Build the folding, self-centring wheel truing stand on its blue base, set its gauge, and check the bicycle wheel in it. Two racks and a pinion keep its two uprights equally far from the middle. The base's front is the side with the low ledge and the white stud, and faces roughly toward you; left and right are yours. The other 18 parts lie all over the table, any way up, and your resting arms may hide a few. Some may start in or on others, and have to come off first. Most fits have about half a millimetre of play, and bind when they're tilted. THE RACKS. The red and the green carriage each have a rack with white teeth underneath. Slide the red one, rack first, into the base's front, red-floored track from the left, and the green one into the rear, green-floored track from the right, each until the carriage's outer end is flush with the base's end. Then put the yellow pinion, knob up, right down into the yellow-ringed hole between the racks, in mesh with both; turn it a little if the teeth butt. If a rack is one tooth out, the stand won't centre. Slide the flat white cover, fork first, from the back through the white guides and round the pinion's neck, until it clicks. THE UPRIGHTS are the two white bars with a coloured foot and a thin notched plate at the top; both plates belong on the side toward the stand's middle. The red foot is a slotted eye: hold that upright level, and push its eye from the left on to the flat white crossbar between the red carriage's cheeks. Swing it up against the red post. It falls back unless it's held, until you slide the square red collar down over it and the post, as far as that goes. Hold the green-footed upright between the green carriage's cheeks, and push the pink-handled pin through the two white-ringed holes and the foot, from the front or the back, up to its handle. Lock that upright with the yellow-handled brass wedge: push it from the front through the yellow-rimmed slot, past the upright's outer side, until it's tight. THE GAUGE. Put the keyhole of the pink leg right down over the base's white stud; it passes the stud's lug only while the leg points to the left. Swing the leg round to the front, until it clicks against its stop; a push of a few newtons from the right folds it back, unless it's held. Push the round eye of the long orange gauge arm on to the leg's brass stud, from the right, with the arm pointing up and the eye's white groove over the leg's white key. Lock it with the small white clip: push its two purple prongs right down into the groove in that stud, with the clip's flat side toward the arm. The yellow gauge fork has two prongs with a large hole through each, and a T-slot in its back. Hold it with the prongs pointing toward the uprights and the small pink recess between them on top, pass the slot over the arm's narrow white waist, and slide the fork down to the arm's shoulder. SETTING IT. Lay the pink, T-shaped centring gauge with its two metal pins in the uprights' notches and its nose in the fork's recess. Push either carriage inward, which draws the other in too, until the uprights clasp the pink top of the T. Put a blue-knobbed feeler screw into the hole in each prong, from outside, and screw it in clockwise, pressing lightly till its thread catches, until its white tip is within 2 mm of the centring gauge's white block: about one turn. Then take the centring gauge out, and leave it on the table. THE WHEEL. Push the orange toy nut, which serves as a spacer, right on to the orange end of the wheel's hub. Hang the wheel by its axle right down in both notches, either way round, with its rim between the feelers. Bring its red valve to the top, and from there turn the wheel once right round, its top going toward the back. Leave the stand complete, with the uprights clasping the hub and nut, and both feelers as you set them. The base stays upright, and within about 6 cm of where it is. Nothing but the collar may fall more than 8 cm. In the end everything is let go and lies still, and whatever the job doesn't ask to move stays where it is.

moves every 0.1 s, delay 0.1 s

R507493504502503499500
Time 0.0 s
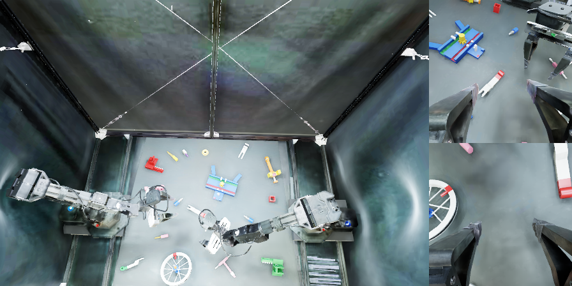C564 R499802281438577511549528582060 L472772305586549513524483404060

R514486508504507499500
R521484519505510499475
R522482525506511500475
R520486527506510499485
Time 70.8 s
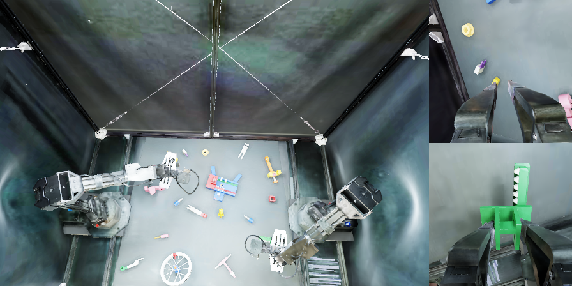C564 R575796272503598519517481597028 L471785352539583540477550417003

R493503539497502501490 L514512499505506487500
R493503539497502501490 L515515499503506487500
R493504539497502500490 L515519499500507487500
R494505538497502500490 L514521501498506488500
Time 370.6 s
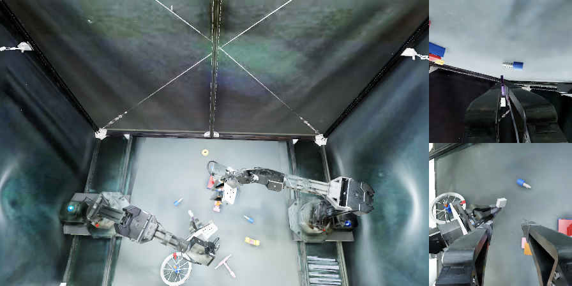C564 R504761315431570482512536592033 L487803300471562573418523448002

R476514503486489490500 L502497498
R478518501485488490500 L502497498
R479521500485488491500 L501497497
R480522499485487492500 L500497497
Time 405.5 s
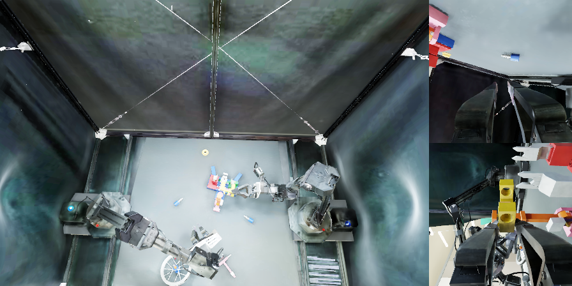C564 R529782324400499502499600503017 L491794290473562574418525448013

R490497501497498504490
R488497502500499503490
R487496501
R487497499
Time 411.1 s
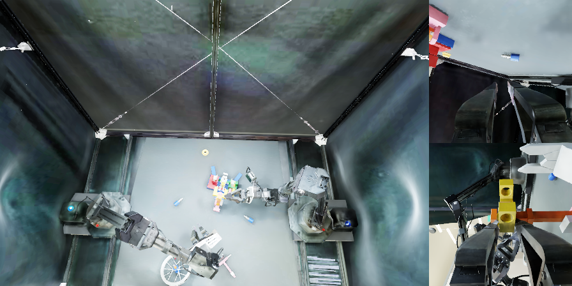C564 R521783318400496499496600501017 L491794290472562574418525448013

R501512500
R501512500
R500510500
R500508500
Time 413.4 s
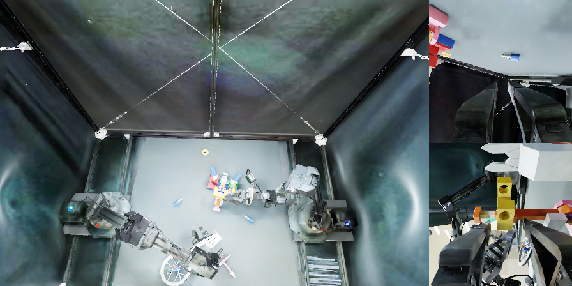C564 R521788318400497500497600500037 L491794290472562574418525448013

R512499500 L497483497493500498500
R521500500 L489476508491500496500
R527501503 L482473520490500495500
R528501504 L481475526490499495500
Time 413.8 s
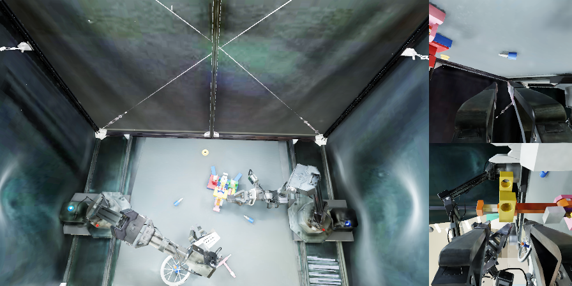C564 R527787318400496500496600501037 L488789291475568569418522448013

R521501501501501497500 L479479531491498495500
R514501499502501494500 L477482533492499496500
R509500497503500493500 L478484532493499496500
R505497493505499492500 L478486532493499497500
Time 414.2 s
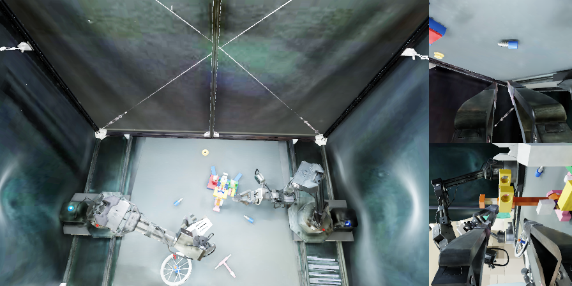C564 R532787318400500500500600503037 L481784302477575562419521445013

R502496489508498491500 L477487533493499497500
R500495487508498491500 L478487532493499497500
R496494481509496491500 L477490533492499496500
R492493477510494492500 L476492534492499496500
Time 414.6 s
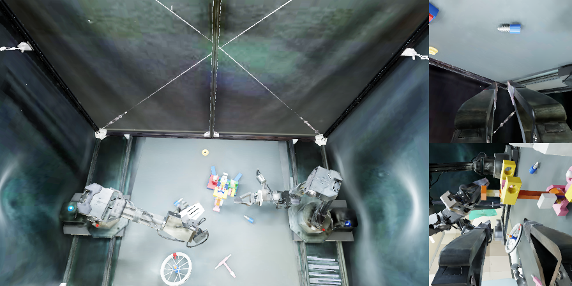C564 R532785313401510498510599513037 L473780313480581556420519443013

R491493477509494492500 L477494532493499497500
R488493473509493491500 L479503530491499496500
R484492469509492491500 L479513528490499496500
R483491470508492492500 L482516524490499496500
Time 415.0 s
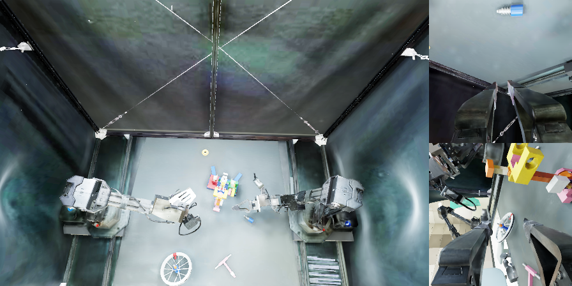C564 R529783303403522491519595525037 L466780323483587547420516442013

R482493469508493491500 L489511514494499498500
R481493468507493490500 L495506505
R483494469506493490500 L498503500
R484496467506494488500 L498502500
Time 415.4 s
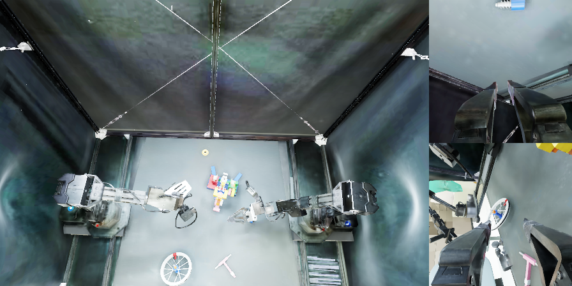C564 R524782291408535484528589536037 L464782327485589543421515440013

R484497465505495487500 L498501499
R486497470504496489500
R488499469505495488500
R488501468505496485500
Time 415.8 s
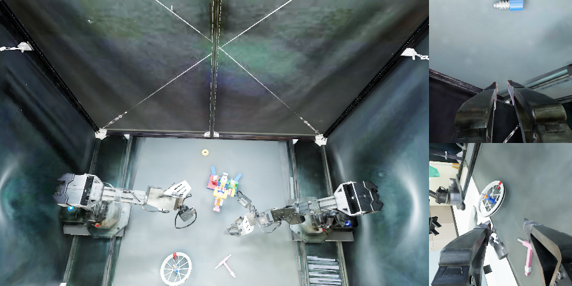C564 R521783281416551482539581543037 L463782327484589542421515440013

R490505463506496481500
R492508463506495480500
R495511466506496480500
R497513468504498478500
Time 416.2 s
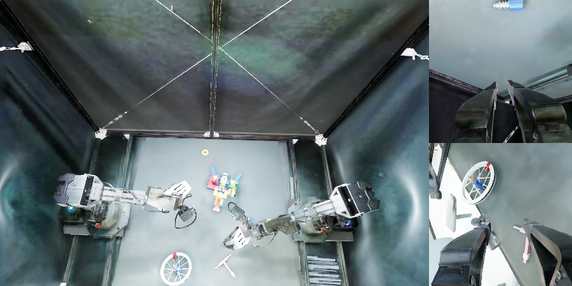C564 R519786269431570482553566553037 L463782327484589542421515440013

R499513469505498478500
R501514471506498480500
R502516475506498480500
R503516477506499480500
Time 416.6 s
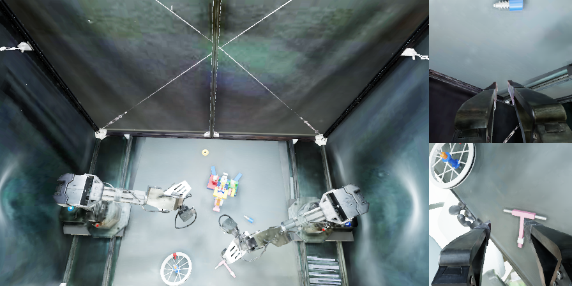C564 R521792260450585485565549558037 L463782327484589542421515440013

R504517480507499480500
R504515482507499481500
R501509488504500487500
R500508491503501489500
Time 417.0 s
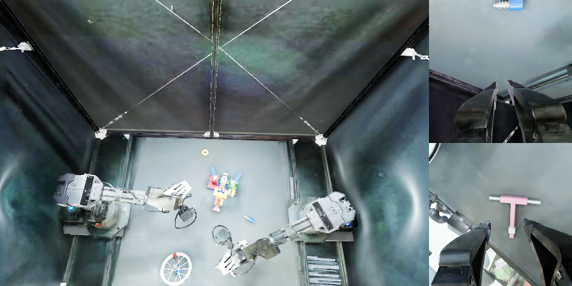C564 R524799253474596492574525562037 L463782327484589542421515440013

R500508492504501490500
R501508492504501489500
R499504493502500493500
R497502495502501494500
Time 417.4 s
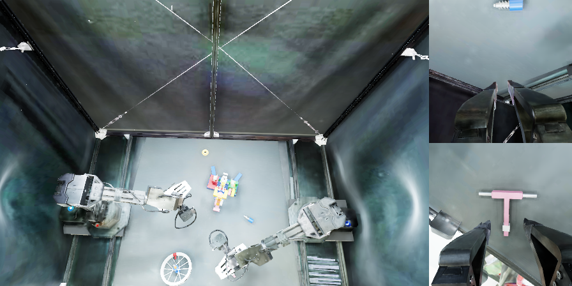C564 R525803251487599496576512563037 L463782327484589542421515440013

R497502496502501494500
R498503496502501493500
R498504496502501493500
R498503496502501494500
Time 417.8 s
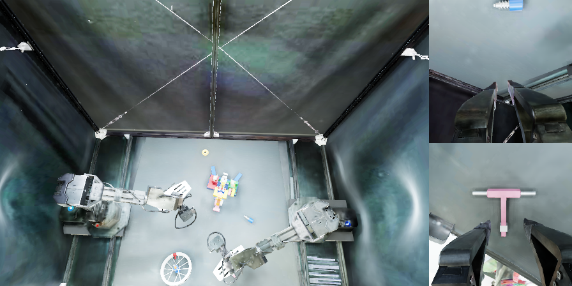C564 R526806250496600499577504563037 L463782327484589542421515440013

R496501497502502495500
R496498498
R496496497
R495495498
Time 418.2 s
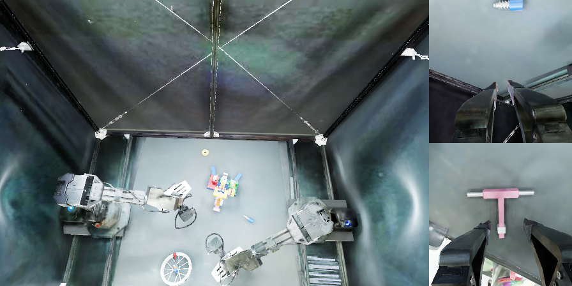C564 R527808250501600501578498563037 L463782327484589542421515440013

R495495498
R495495498
R495496498
R496496498
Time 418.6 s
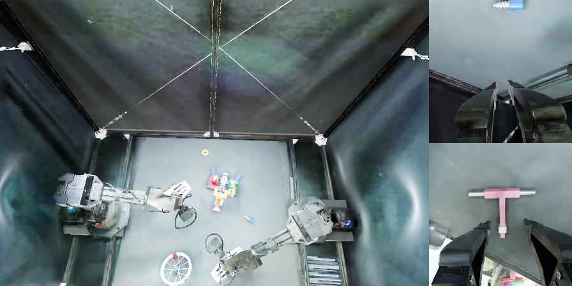C564 R526807250501600501578499563037 L463782327484589542421515440013

R497497499
hold
hold
hold
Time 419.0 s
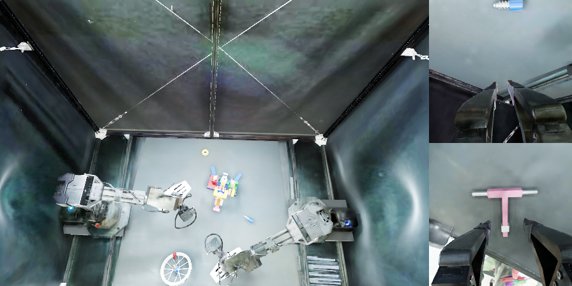C564 R525807250500600501578499562037 L463782327484589542421515440013

R500507500
R500514500
R502518501499499500500
R503515501
R505514503
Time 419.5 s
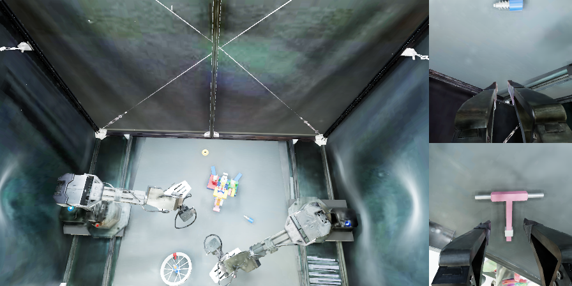C564 R524810249499600499578501562037 L463782327484589542421515440013

R505514503
R505514504
R505514504
R505511504
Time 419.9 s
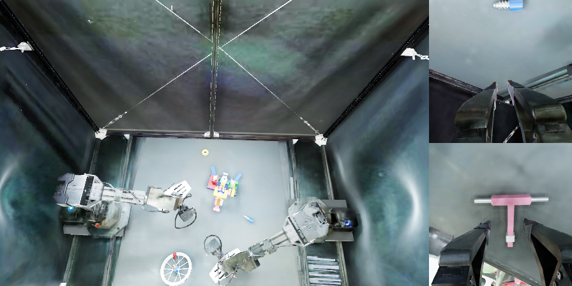C564 R524813249499600499578501562037 L463782327484589542421515440013

R505511504
R505511504
R505510504
R505507504
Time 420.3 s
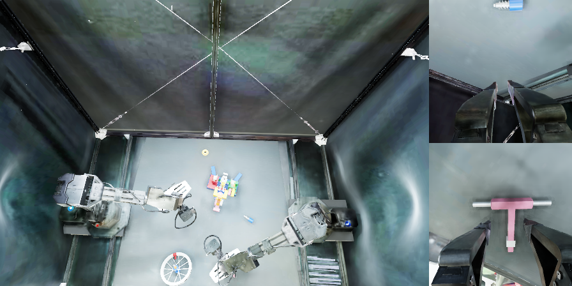C564 R524816249499600499578501562037 L463782327484589542421515440013

R505505504
R505504504
R505505504
R503503503
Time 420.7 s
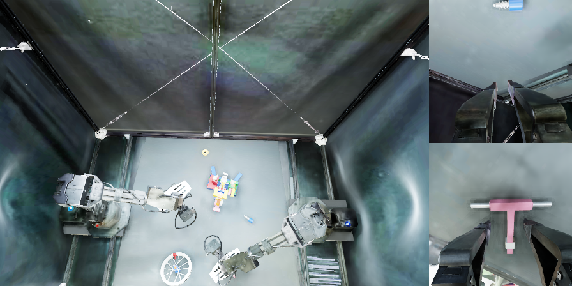C564 R525816249500600499578501563037 L463782327484589542421515440013

R502502502
R502501502
hold
hold
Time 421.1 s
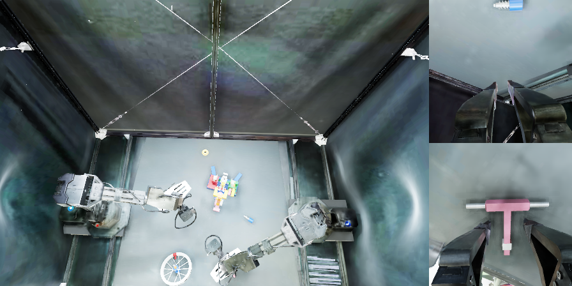C564 R526817249500600500578500563037 L463782327484589542421515440013

hold
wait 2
R499499500500500500462
R499499500500501500462
R500500500500500500476
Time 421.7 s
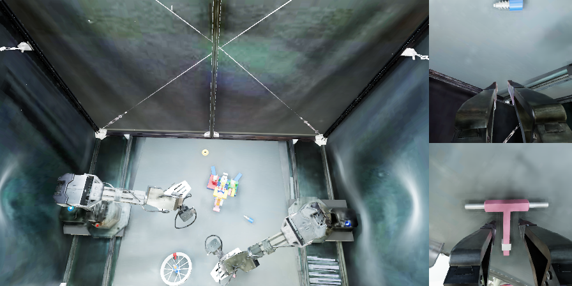C564 R526817249500600500578500563007 L463782327484589542421515440013

R500500500500500500493
R499499500500500500494
R499499500500500500494
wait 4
R499495499 L502498499501501495500
R499491499 L503495498502502491500
R499481499 L506493497503503485500
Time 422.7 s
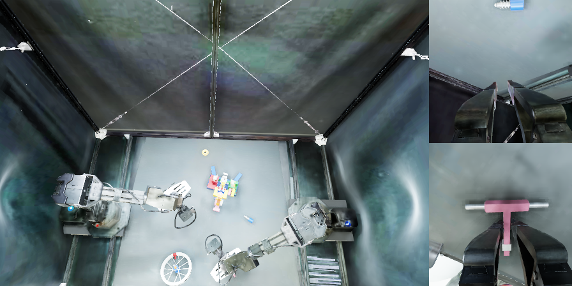C564 R526817250502600500578498563007 L463781328488589543422519440013

R497471498 L508493495503504482500
R496475497 L510495495503505480500
R496483497 L511496497503504479500
R496490498 L512500499503503479496
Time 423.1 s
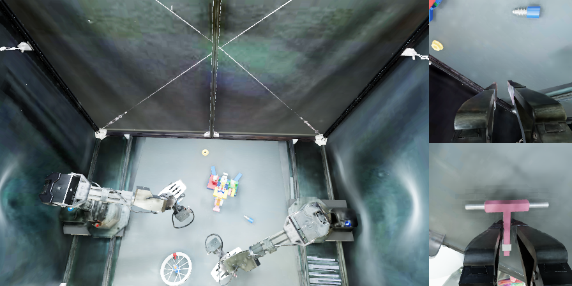C564 R526812250502600501578498563007 L466779328510588547427539444013

R497491497 L513501501502503479500
R496492497 L515504503500503479500
R496492498 L517505504499502478500
R491485502498503503494 L518508508497500479500
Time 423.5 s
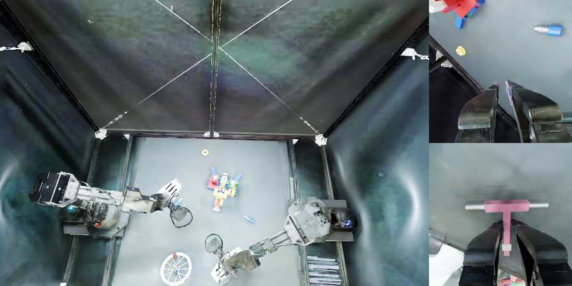C564 R526811250502600500578498563007 L471780329534582547439557445008

R486478508498506504494 L518509511496500480500
R480472516497509505494 L517510511495499482492
R479470522497510505494 L514511511494499485492
R479471523497510504494 L513511509494499487500
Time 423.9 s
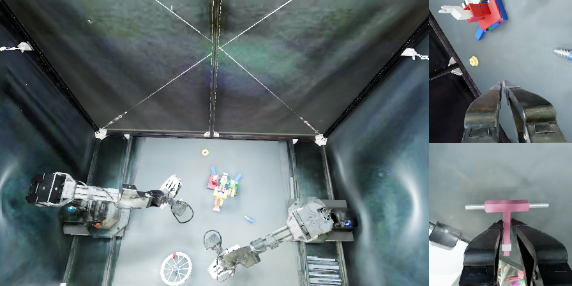C564 R521802254496600497582504557007 L476782333551574543454566441000

R481471523497510504494 L513512509492499489500
R482471525497511504494 L514515509491499490500
R483472525497510504494 L513516509491498491500
R485472527497510504494 L513517509490498491500
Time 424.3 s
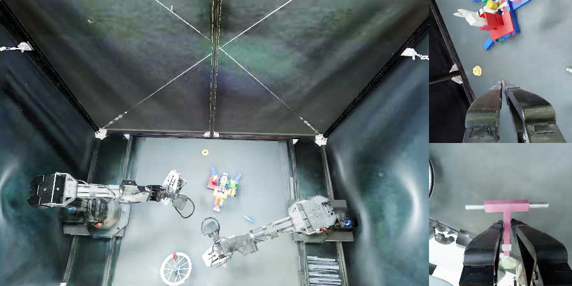C564 R515792263491599495588510546007 L481784337561570538466566434000

R486473528498511504494 L513517508489499492500
R486474528498511504494 L512516509489499493500
R489475530498511503494 L512516507488500493500
R490475532498510503494 L513516507487500493500
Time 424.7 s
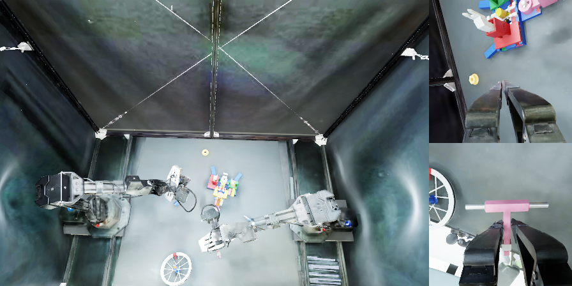C564 R511784272487599494593515535007 L485788340568567531474561425000

R491477532498510503494 L512515506487500494500
R492477533499511503494 L513513507487500494500
R494477533499511503494 L516510506486500493500
R495479533499510502494 L516510507487500493500
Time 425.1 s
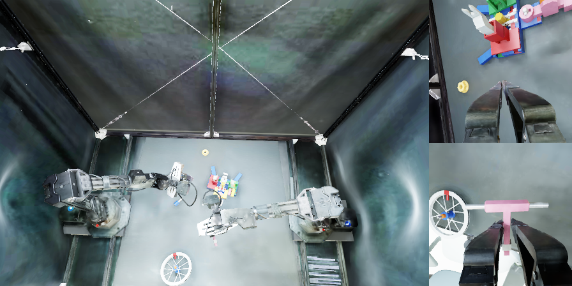C564 R508775284483598494596518523007 L488792342572566520477550417000

R497480535499511502494 L516510506486500493500
R498480537499511502494 L516509506486500494500
R498481536499511502494 L516508505486500494500
R501483537499511501494 L515508505486501495500
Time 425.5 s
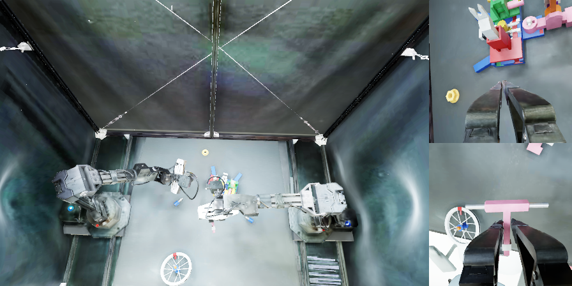C564 R508769296480598496597520510007 L492795344577563510481538410000

R503485538499512501494 L515508504485502495500
R504486538500511501494 L515508504486502495500
R505488539500511500494 L515508503486503495500
R507492540500512499494 L515507502485503495500
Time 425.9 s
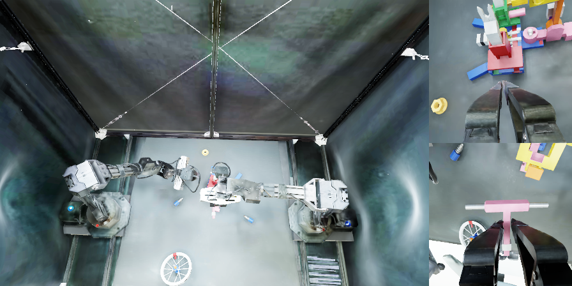C564 R509764308479598497598521499007 L495797345580561500480525405000

R508493539500512498494 L515507502485503496500
R510499540500511497494 L514508501486504496500
R513505539500511495494 L516507499486505496500
R513508538500511495494 L515506499487505496500
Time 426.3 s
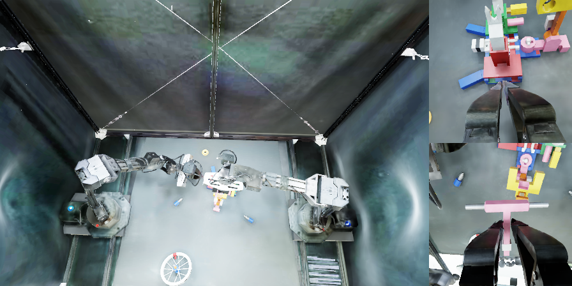C564 R514762322482598500597518484007 L500800345582555485476508403000

R513518533500509493494 L515504499491503498500
R512528527500507491494 L514502498496501499500
R512534522499505489494 L514500498
R509528514499503491494 L511501496
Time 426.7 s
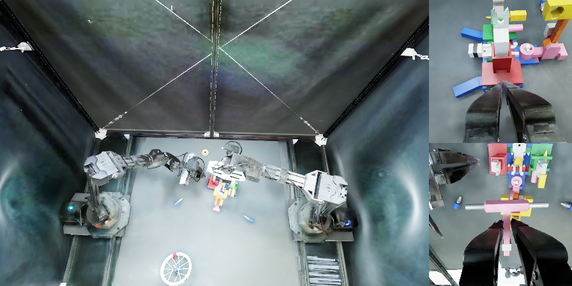C564 R517766333488599502596512475007 L503801346582553480475502403000

R509529506499502491494 L509500495
R508529501499500491494 L507500496
R507530500498500492494 L506500497
R506527499499499493494 L505500496
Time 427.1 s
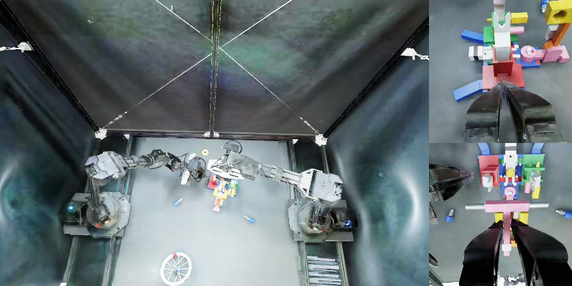C564 R519772335494600501596506473007 L504801345582553480475502403000

R505524499499499494494 L505500497
R505520499499499494494 L504500497
R503519498499499496494 L502500498
R503518499499500497494
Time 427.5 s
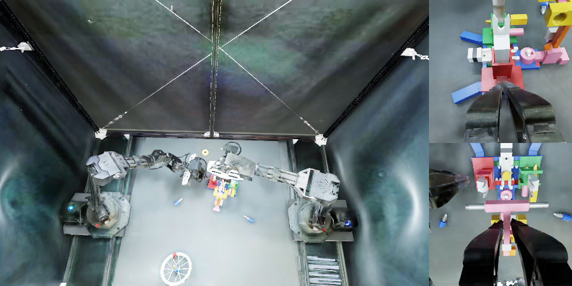C564 R520775335497600501596503473007 L505802345582553479474502403000

R503520499499500497494
R503520499499499497494
R503518498499499496494
R503514498499499497494
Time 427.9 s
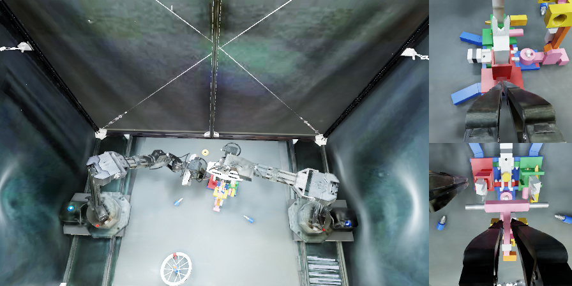C564 R520778335497600501596503474007 L505801345582553479474501403000

R503512498500500497494
R503512498500499497494
R503510498499499497494
R503511498499500497494
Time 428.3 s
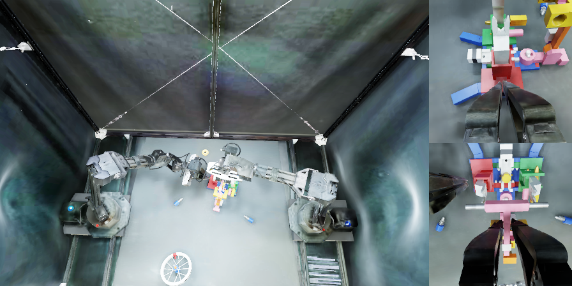C564 R520779335498600501596502474007 L505801345582552479474501403000

R503509498
R502505499
R500502499
hold
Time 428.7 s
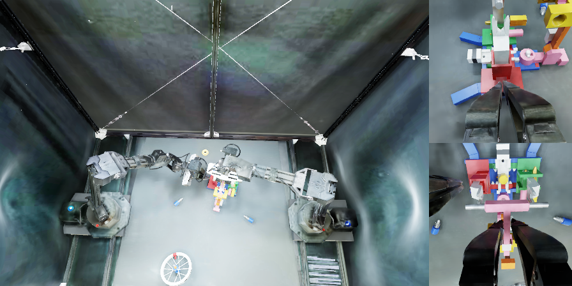C564 R521781335500600500596500474007 L505801345582552479474501403000

hold
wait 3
R500503500
R500507500
R501508500
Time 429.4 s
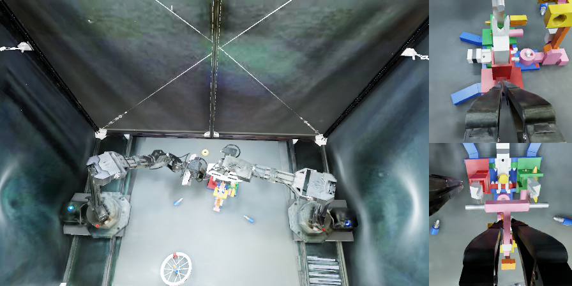C564 R520782334500600500596500474007 L505801345582552479474501403000

R500507500
R500506500
R501506500
R501507499
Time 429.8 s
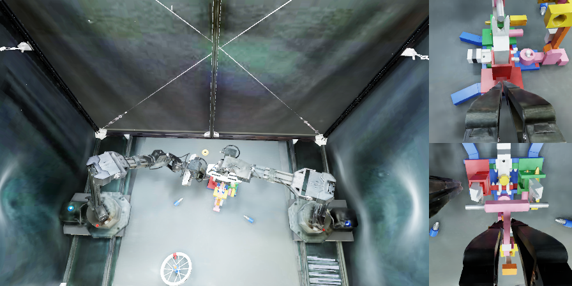C564 R520784334500600500596500474007 L505801345582552479474501403000

R501509500
R501510499
R502510500
R501508500
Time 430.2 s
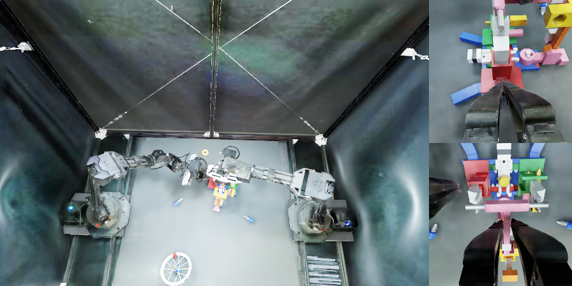C564 R520786334500600500596500474007 L505801345582552479474501403000

R500507500
R501504499
R501503499
R501502500
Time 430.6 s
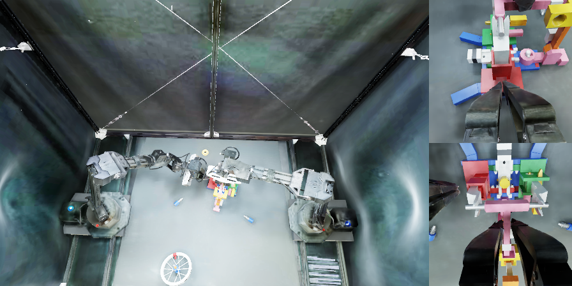C564 R520788334500600500596500474007 L505801345582552479474501403000

R501502500
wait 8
R500500500500500500522
R500500500500500500522
R500499500500500500516
hold
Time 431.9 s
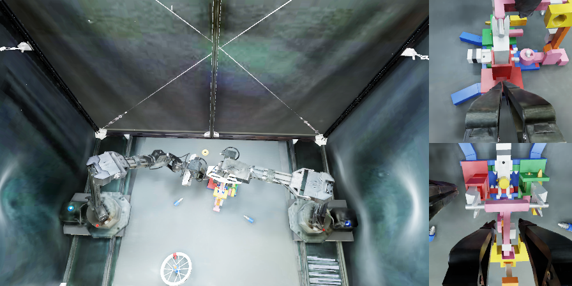C564 R520788334500600500596500474027 L505801345582552479474501403000

hold
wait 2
R500494500 L506501498
R500488500 L512500496499501499500
R499481500 L512500496
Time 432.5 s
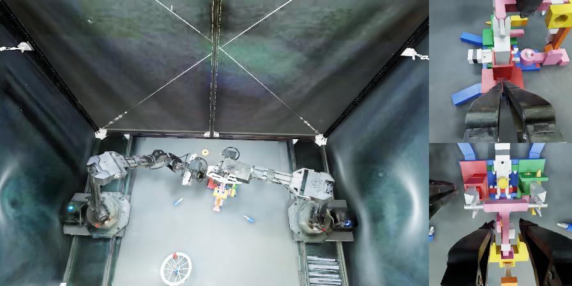C564 R521788334502600500596498474027 L507802345583552479474501403000

R496476502 L509501496
R495476502 L506500498
R495476502501499503500 L505500498
R495478502501499503500 L504500498
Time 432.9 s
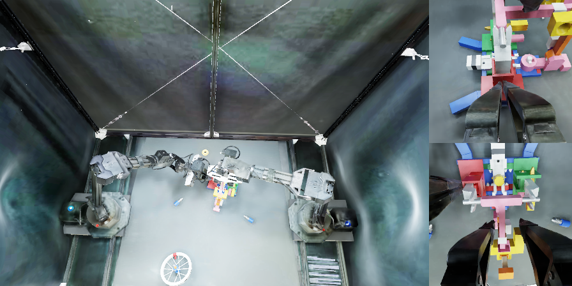C564 R522784334503600499596497474027 L509802344583552478473501404000

R495479502501500503500 L504500498
R496482501501500503500 L503499497
R496485502501500503500 L505500497
R496488502501499503500 L508499496
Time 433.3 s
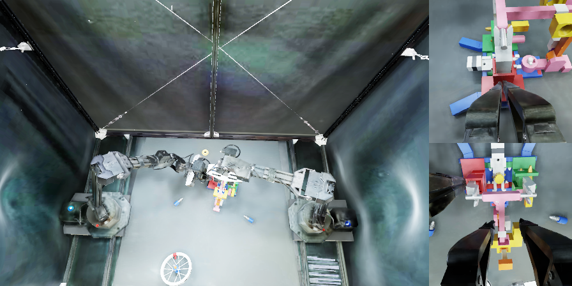C564 R522781334504600499596496474027 L510802344583552478474501404000

R496489501501499503500 L508499496
R495489502501500504500 L506498496
R496489501501499503500 L503500496
R496491502501500503500 L502499497
